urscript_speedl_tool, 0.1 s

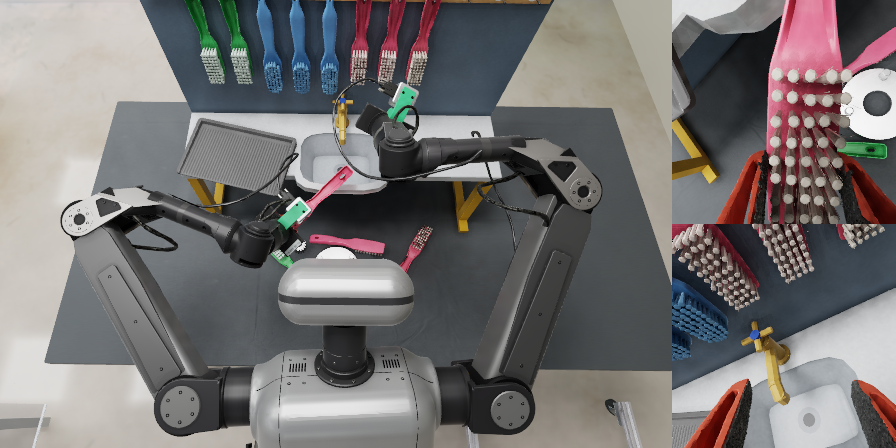R 98 690 551, -3 56 83, 89 39 -23, 54. L -101 871 384, 18 83 53, 70 28 -66, 35. Camera 1172, 1 91 41, 100 -1 0

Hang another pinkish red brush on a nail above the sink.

speedl(in_tool([-0.189, -0.010, -0.014, -0.53, -0.89, 0.64]), a=5) # right
rq_move(113) # right
speedl(in_tool([0.124, 0.000, -0.006, 0.11, -0.24, -0.08]), a=5) # left
rq_move(255) # left
